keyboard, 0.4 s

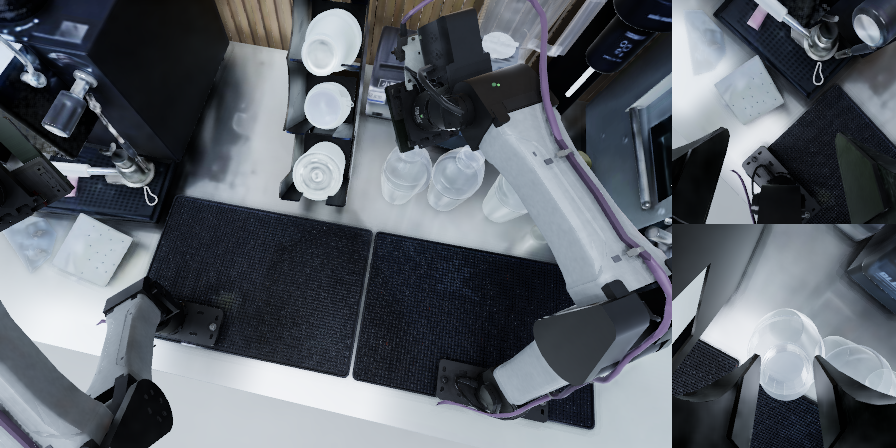R 130 536 343, -18 83 53, 94 -1 34, 43. L -415 442 191, -40 69 60, 83 0 55, 87. Camera 740, 0 95 32, 100 0 0

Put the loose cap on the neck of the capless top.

R> x43
